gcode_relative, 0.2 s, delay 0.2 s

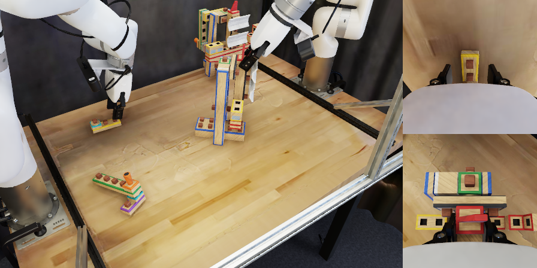R -55 -99 256, 35 37 -86, 72 -70 -1, 31. L 218 215 52, 4 26 -97, -99 13 0, 56. Camera -679 499 700, 63 -45 -64, -58 -82 0

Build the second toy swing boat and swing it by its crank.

T1 G91 G1 X0.0 Y0.0 Z0.0 A0.0 B0.0 C0.0 S0.0
T2 G91 G1 X0.8 Y3.4 Z-12.5 A0.0 B0.0 C0.0 S57.3
